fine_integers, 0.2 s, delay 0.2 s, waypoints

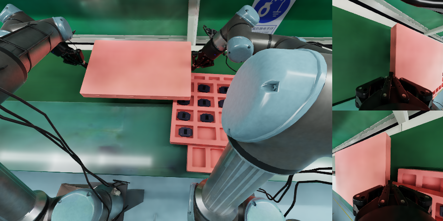R 609 -99 131, 1 49 -87, -1 -87 -49, 0. L 610 441 132, 0 -49 -87, 0 -87 49, 0. Camera 77 -3 754, 43 4 -90, 4 -100 -3
60869,-9915,13100,-26309,171,-148,0,61021,44088,13235,26248,-58,-10,0

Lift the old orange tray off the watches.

62604,-6048,13094,-26169,514,-182,21,62717,47053,13166,26243,-365,-146,44
